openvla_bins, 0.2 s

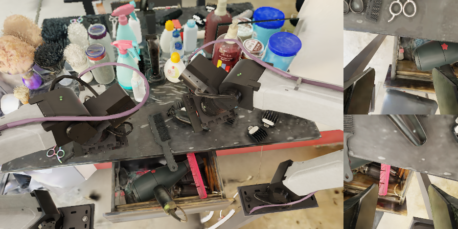R 97 23 667, -13 14 98, 93 -32 17, 61. L -173 77 624, -13 8 99, 97 -18 14, 69. Camera 709, 0 -53 -85

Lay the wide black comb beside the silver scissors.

98 152 141 131 126 124 154 87 119 122 128 131 130 228
